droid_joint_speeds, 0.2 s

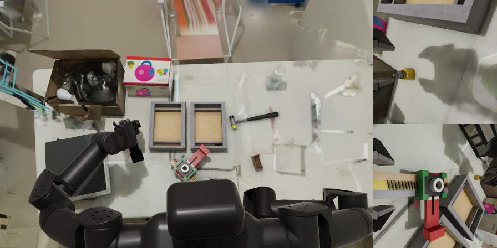R joints -19 -58 88 -134 -47 20 -44, 183 -40 101, 52 49 -70, 69 -73 0, 63. L joints -29 51 -51 -97 -79 -24 -60, 468 276 85, 49 14 -86, -30 95 -1, 43. Camera 36 23 1308, 33 0 -94, -3 -100 -1

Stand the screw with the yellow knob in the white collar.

[0.00, 0.00, 0.00, 0.00, 0.00, 0.00, 0.00, 0.40, 0.05, 0.01, 0.02, 0.07, -0.01, 0.07, 0.06, 0.61]
